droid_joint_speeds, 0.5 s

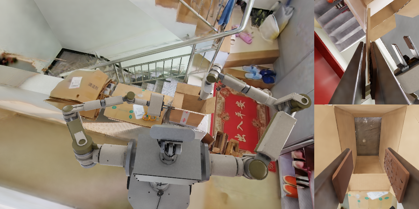R joints 14 60 -95 -76 -93 -16, 477 -213 352, 0 6 -100, -99 14 1, 37. L joints 20 52 -104 -151 23 -63, 403 -34 294, 1 -98 -20, 83 -11 55, 3. Camera -161 49 1360, 48 2 -88, 9 -100 2

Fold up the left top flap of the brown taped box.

[-0.36, -0.32, -0.26, -0.07, 0.82, -0.14, 0.56, 0.00, 0.00, 0.00, 0.00, 0.00, 0.00, 1.00]
